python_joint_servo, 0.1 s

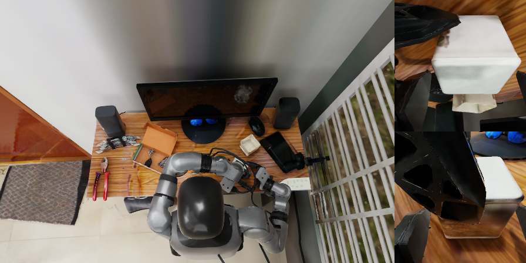R joints 11 -24 -16 2 19 -9 71, 209 -169 33, 57 78 -25, 80 -59 -2, 80. L joints -101 2 -89 11 33 -21 -64, 219 -147 63, 33 -24 -91, 60 80 1, 80. Camera -45 11 1092, 39 0 -92, -4 -100 -2
right.servo_j([0.187, -0.417, -0.280, 0.037, 0.327, -0.165, 1.234])
right.gripper.move(0.080)
left.servo_j([-1.770, 0.036, -1.556, 0.187, 0.581, -0.372, -1.112])
left.gripper.move(0.080)

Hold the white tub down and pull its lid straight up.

right.servo_j([0.185, -0.417, -0.279, 0.038, 0.326, -0.166, 1.234])
left.servo_j([-1.781, 0.034, -1.546, 0.184, 0.586, -0.374, -1.113])
